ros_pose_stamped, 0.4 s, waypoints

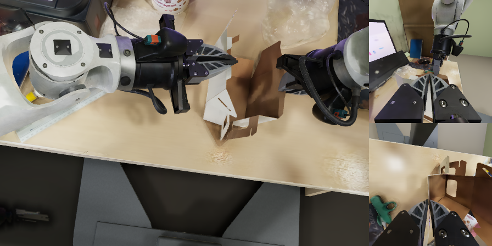R 368 -120 117, 3 40 -91, 4 91 40, 2. L 358 -9 208, 27 -90 -35, -96 -28 -1, 0. Camera 105 22 811, 24 3 -97, 13 -99 0
right_pose: {position: {x: 0.3679, y: -0.1197, z: 0.1168}, orientation: {x: 0.024, y: 0.978, z: 0.206, w: 0.009}}
right_gripper: {position: 0.0019}
left_pose: {position: {x: 0.3576, y: -0.0090, z: 0.2079}, orientation: {x: 0.657, y: -0.493, z: 0.459, w: 0.338}}
left_gripper: {position: 0.0000}

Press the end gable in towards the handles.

right_pose: {position: {x: 0.3685, y: -0.1206, z: 0.1164}, orientation: {x: 0.026, y: 0.978, z: 0.206, w: 0.011}}
right_gripper: {position: 0.0000}
left_pose: {position: {x: 0.3596, y: -0.0237, z: 0.1937}, orientation: {x: 0.659, y: -0.490, z: 0.459, w: 0.340}}
